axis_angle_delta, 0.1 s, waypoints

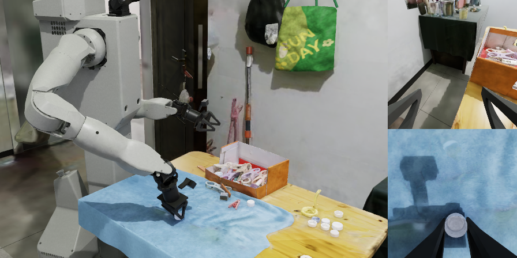R 504 -364 19, 15 29 -95, 89 -46 -1, 30. L 450 248 155, 95 2 -32, 1 -100 -1, 89. Camera 1060 -1711 889, -32 88 -34, 94 35 0

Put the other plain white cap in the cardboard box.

right position: 0.4 0.3 4.9; rotation: 0.02 -0.52 -0.85 0.7; gripper: 1.7
left position: 0.0 -0.2 0.1; gripper: 8.9
